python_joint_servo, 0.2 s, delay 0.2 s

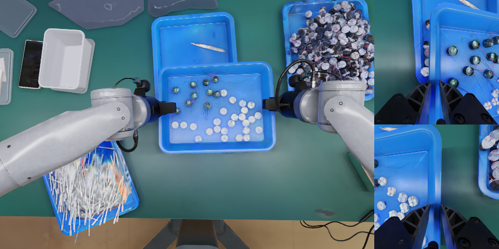R joints -34 -28 14 -97 131 47 -42, 425 -209 92, 17 26 -95, 3 -97 -26, 15. L joints 7 -42 20 -102 -149 22 45, 410 98 92, 18 -25 -95, 3 -96 26, 11. Camera 301 0 851, 9 4 -100, 0 -100 -4
right.servo_j([-0.585, -0.495, 0.237, -1.696, 2.289, 0.815, -0.732])
right.gripper.move(0.015)
left.servo_j([0.114, -0.735, 0.349, -1.782, -2.597, 0.375, 0.781])
left.gripper.move(0.011)

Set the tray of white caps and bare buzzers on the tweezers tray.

right.servo_j([-0.498, -0.584, 0.170, -1.586, 2.300, 0.836, -0.716])
right.gripper.move(0.000)
left.servo_j([0.110, -0.761, 0.341, -1.684, -2.603, 0.437, 0.751])
left.gripper.move(0.000)
